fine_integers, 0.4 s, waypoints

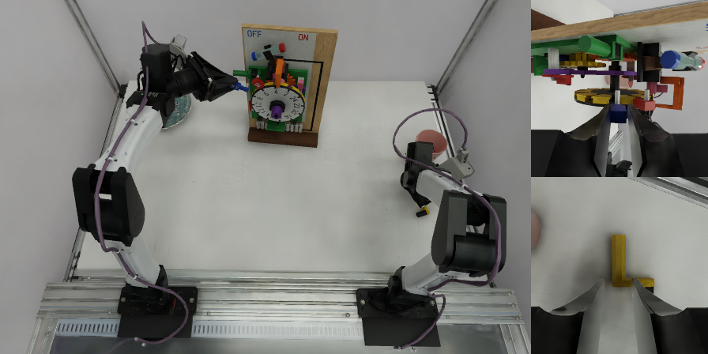R 293 -430 46, 23 -65 -72, -94 -34 0, 31. L 474 120 308, 64 -72 -28, -5 -40 92, 18. Camera -169 18 962, 49 2 -87, 1 -100 -1
29251,-42952,4645,21088,-14757,8411,3130,47423,12032,30849,18699,4051,7112,1805

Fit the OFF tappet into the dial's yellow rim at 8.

29145,-43080,4669,21022,-14675,8397,3210,47643,11781,30231,18753,4074,7077,0
